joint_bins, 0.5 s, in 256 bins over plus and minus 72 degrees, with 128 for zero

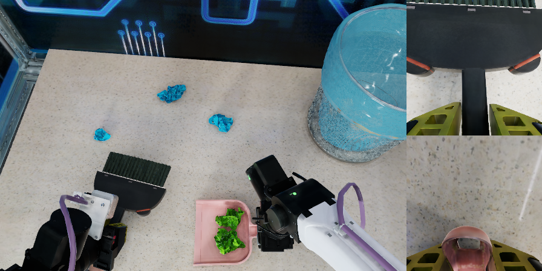R joints 30 111 76 -54 -1 115, 306 -119 40, 1 4 -100, -100 -9 -2, 25. L joints -23 65 34 -20 -1 -14, 276 192 97, 58 -21 -79, -20 -97 12, 22. Camera 167 7 759, 44 3 -90, 9 -100 1

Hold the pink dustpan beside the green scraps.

128 128 127 129 127 127 55 128 142 111 158 128 128 45
